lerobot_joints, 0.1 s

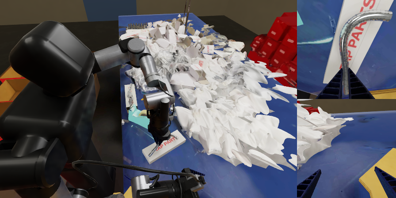R joints -10 -11 -3 -115 -18 44 -96, 535 -222 109, 95 15 -27, 15 -99 0, 103. L joints 78 175 87 -98 99 60 -33, 361 10 66, 5 -13 -99, 74 -66 13, 12. Camera 281 -384 778, 5 71 -70, 100 -6 1
{"right_j1.pos": -9.9, "right_j2.pos": -10.7, "right_j3.pos": -2.9, "right_j4.pos": -115.4, "right_j5.pos": -17.8, "right_j6.pos": 43.6, "right_j7.pos": -95.7, "right_grip.pos": 100, "left_j1.pos": 78.2, "left_j2.pos": 175.0, "left_j3.pos": 87.1, "left_j4.pos": -98.1, "left_j5.pos": 98.7, "left_j6.pos": 59.6, "left_j7.pos": -32.7, "left_grip.pos": 12}

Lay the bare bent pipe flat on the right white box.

{"right_j1.pos": -9.9, "right_j2.pos": -10.7, "right_j3.pos": -2.9, "right_j4.pos": -115.4, "right_j5.pos": -17.8, "right_j6.pos": 43.6, "right_j7.pos": -95.7, "right_grip.pos": 100, "left_j1.pos": 79.1, "left_j2.pos": 175.7, "left_j3.pos": 86.4, "left_j4.pos": -97.4, "left_j5.pos": 97.7, "left_j6.pos": 58.7, "left_j7.pos": -32.6, "left_grip.pos": 0}
